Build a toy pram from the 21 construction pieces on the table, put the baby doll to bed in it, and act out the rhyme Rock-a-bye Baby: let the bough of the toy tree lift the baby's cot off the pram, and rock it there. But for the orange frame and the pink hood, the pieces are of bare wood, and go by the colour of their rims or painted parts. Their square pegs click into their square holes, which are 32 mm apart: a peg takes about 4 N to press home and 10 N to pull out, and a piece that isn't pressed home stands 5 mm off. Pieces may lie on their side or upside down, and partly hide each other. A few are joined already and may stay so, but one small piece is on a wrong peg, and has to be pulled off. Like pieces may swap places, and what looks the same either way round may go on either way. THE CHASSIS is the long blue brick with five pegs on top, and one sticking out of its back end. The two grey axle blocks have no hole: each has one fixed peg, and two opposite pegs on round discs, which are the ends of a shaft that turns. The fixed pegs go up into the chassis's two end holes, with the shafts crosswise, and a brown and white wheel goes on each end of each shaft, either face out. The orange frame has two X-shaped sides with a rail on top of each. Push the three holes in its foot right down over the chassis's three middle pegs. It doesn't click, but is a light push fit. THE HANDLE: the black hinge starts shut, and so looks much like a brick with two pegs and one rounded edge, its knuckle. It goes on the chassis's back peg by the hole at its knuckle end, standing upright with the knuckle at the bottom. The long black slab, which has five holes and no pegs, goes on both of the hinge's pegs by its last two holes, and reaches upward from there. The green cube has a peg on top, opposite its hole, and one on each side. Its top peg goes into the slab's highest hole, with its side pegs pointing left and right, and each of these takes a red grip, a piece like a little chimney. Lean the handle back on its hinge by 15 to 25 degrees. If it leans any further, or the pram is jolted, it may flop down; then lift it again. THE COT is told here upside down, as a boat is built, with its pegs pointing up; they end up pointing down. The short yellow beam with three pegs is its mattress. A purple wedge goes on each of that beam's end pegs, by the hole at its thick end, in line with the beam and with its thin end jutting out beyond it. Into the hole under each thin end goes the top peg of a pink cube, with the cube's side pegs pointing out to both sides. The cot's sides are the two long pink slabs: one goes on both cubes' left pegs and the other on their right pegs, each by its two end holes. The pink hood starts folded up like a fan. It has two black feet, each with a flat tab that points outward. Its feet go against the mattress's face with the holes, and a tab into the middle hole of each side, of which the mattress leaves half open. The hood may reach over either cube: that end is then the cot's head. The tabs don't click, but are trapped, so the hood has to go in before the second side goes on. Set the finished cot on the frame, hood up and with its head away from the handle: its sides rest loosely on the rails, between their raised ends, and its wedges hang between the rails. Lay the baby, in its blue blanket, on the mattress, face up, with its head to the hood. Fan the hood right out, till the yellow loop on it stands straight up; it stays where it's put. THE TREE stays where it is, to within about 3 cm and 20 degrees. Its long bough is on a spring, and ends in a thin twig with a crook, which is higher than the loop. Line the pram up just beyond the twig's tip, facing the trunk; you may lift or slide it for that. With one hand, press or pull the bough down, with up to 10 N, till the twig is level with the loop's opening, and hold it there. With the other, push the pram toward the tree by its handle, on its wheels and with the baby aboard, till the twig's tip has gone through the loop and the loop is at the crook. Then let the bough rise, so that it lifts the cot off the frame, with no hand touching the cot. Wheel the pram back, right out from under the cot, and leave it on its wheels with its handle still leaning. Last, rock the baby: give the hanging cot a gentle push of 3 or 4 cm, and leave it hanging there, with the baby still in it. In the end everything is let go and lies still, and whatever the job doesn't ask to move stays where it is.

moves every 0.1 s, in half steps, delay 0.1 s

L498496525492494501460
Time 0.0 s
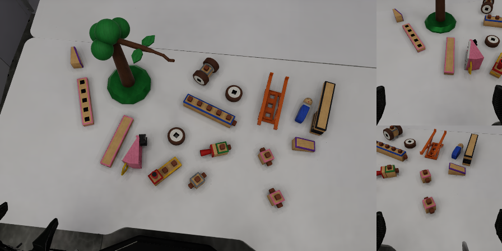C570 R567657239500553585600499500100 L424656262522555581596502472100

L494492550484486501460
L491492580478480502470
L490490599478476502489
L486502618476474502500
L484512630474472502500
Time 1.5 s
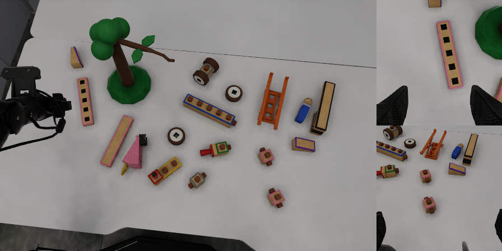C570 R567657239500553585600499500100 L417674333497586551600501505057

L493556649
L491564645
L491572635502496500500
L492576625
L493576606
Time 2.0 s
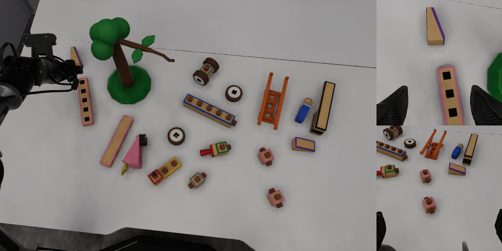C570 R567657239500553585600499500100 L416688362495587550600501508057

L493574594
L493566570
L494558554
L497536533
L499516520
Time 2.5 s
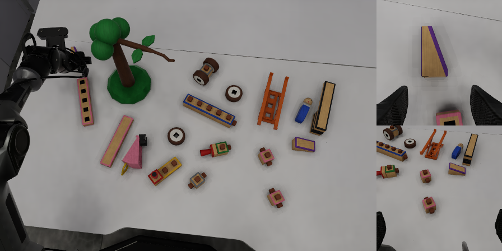C570 R567657239500553585600499500100 L415703376495587549600501509057

L500500512
L500496510
L499498508
L499498506
hold
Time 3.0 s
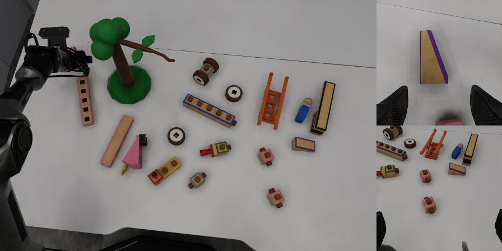C570 R567657239500553585600499500100 L414704378495586550600501508057

hold
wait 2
L498510502500498500500
L497518507500496500500
L495524509
L493526509498496500500
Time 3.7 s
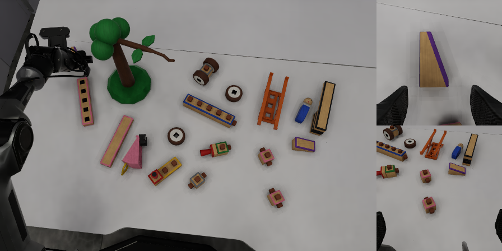C570 R567657239500553585600499500100 L414706379495586550600501509057

L494528513
L494532515
L494532513
L494530511
L495522509
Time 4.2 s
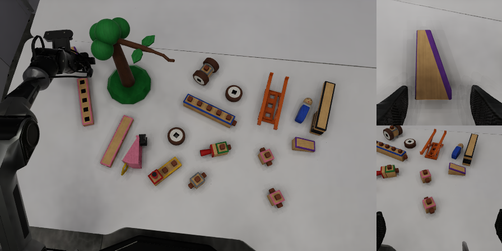C570 R567657239500553585600499500100 L414713381495587549600500510057

L495514507
L497506505
L496500503
L496498501502498502463
L496498501502498502463
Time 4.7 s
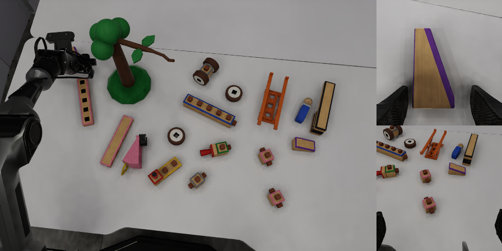C570 R567657239500553585600499500100 L414715382495587549599500510050

L498500500500498502477
L499502496498500500489
L499502496498500500489
L499502496498500500489
L501494496
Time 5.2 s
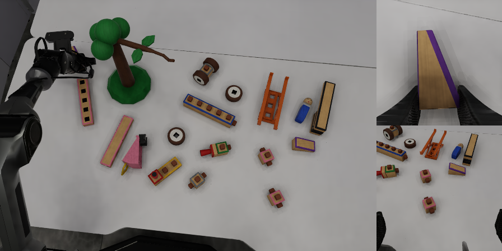C570 R567657239500553585600499500100 L413715383494586550599501511032

L501488496
L501474496
L500462498
L500450500
L501440504
L501450506
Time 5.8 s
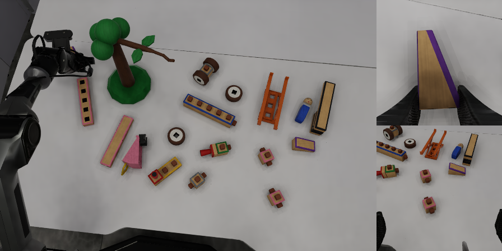C570 R567657239500553585600499500100 L413712382493587548599501511032

L503464506
L503476506
L503482506
L503482506
L503482506
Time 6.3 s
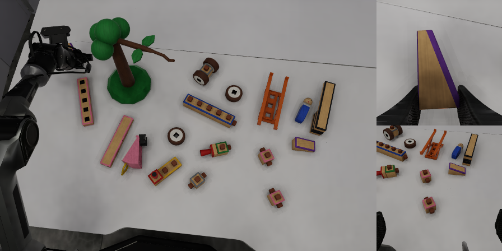C570 R567657239500553585600499500100 L413709382493587548599502512032

L503484504
L501488504
L500492502
hold
hold
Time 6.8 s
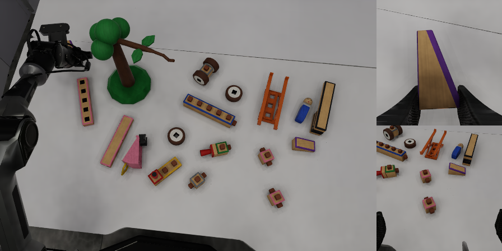C570 R567657239500553585600499500100 L413707383493587549599501511032

hold
hold
R485494510498498512460 L502480489
R471488523494496527460 L507456479
R455482536492498542461 L508438446496500499490
R448472543491500548480 L507434420492500499490
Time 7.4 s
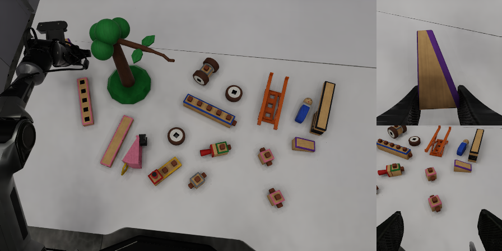C570 R565657241495555583600507502061 L413702381493586550599501511032

R441466550491502556492 L511438389490502500490
R438464556487504561500 L514442372490504500490
R435466563482508568500 L524454360488506498490
R432468566479512570500 L534462357487510496490
R432472570475516571500 L557476361487516494490
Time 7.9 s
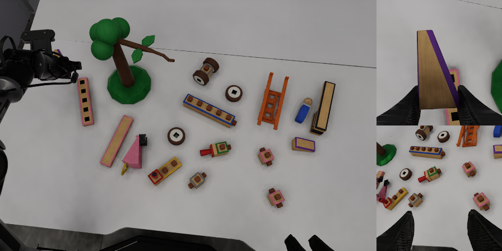C570 R553653251474559576589545496047 L415686358495589546600501510032

R434476571471518570500 L576488364484522490490
R437482573468522566500 L603498382484530486490
R439488573468524564500 L621504394483536482490
R443494572467528560500 L635506409485542480490
R449500571466530556500 L643506418484546478490
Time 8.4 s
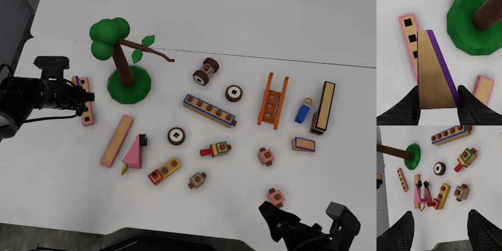C570 R540651264456560567558576471047 L433681335510592538599492492032

R456504566469528549500 L646502426484548478490
R461508561470528543500 L648500428486548476490
R466514554480520529500 L646496426486548476490
R469516547489514518500 L646490426488548474490
R481510533497508509500 L644484424490550473490
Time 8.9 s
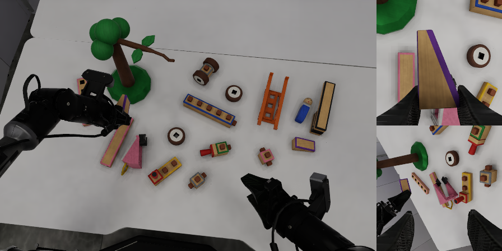C570 R531654275449560562528580446047 L462679320536590523589475462032

R491502520501504504500 L644484422490550473490
R498498511 L639482417490550473490
R499496506 L634482414487548472490
R499498506 L625478409489548471490
R499498506 L619476406489546471490
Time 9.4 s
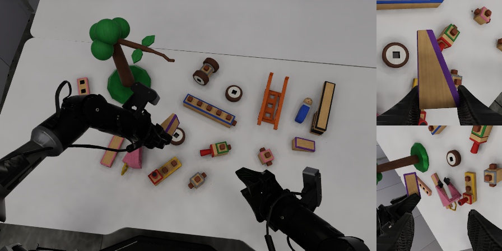C570 R529656277449560562525579444047 L491673305558581504565457437032

R499498506 L605476410490542475490
R501496504 L594476414490538477490
R500496502 L577480423493534479490
L568482428493530481490
L557486436493526483490
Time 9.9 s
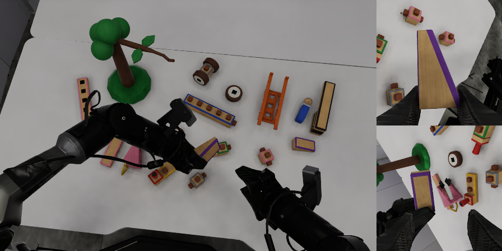C570 R529655278449559562525580445047 L510666289570570484537446425032

L549488441492522485490
L532496460492516491490
L519504477495510497490
L508510489496504501490
L505514493
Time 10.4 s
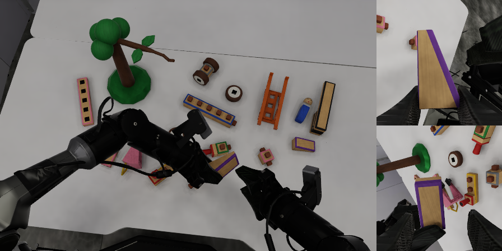C570 R529655278449559562525580445047 L517662281574563476524442422032

L505514493
L505514493
L503512493
L501508496
L500504498
